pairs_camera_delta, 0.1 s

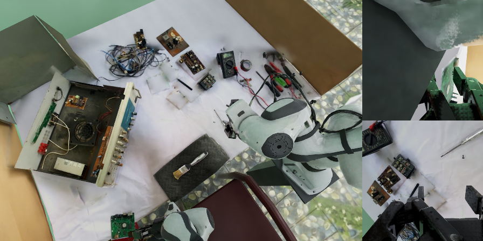R 179 -25 814, -13 -24 96, -17 96 22, 60. L -195 465 868, -88 34 33, -41 -18 -89, 30. Camera 972, 0 -30 -95

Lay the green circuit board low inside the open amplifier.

R: position x=+0 y=+0 z=+0 rotation rx=+0.0 ry=-0.1 rz=+0.0 grip=-1 | L: position x=-3 y=+1 z=+2 rotation rx=+0.0 ry=+0.2 rz=-0.1 grip=-3
